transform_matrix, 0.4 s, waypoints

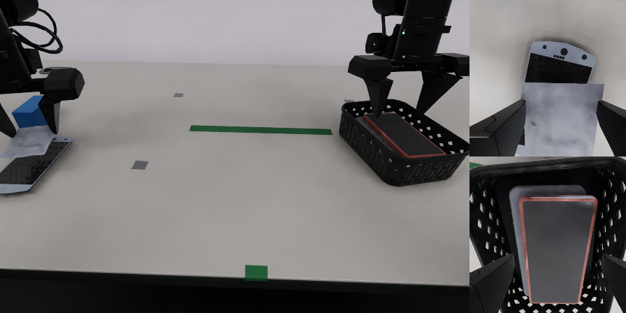R 354 -267 76, -15 -2 -99, 15 -99 -1, 79. L 298 348 57, 6 1 -100, 23 -97 0, 62. Camera -100 10 302, 81 1 -59, 2 -100 1
right matrix: 0.978 0.150 -0.146 0.354 0.149 -0.989 -0.017 -0.267 -0.147 -0.005 -0.989 0.076; gripper: 0.079
left matrix: 0.972 0.227 0.056 0.298 0.227 -0.974 0.014 0.348 0.058 -0.001 -0.998 0.057; gripper: 0.062

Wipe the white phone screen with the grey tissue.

right matrix: 0.977 0.153 -0.147 0.354 0.153 -0.988 -0.016 -0.267 -0.147 -0.006 -0.989 0.076; gripper: 0.080
left matrix: 0.994 0.088 0.064 0.283 0.088 -0.996 0.009 0.350 0.065 -0.003 -0.998 0.056; gripper: 0.058
